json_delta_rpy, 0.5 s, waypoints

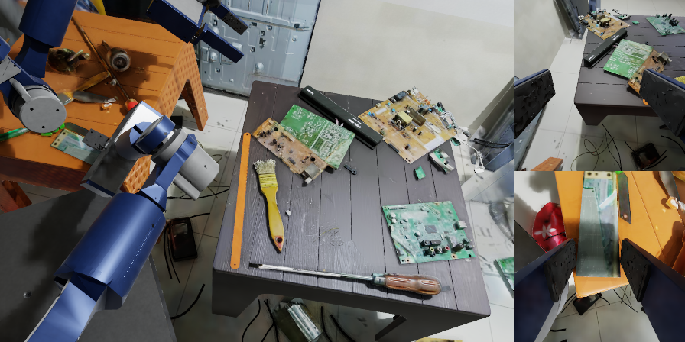R 198 286 19, -30 57 -76, 73 66 21, 44. L 513 376 153, 71 -40 -58, -49 -87 0, 85. Camera 272 -160 567, 29 47 -84, 90 -42 8

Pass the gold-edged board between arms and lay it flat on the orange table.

{"right": {"position": {"x": 0.3, "y": 0.2, "z": 0.2}, "rotation": {"roll": 0.1, "pitch": 0.1, "yaw": 0.0}, "grip": 0.64}, "left": {"position": {"x": 0.3, "y": -3.4, "z": -0.2}, "rotation": {"roll": 0.0, "pitch": 0.1, "yaw": 0.1}, "grip": 1.00}}
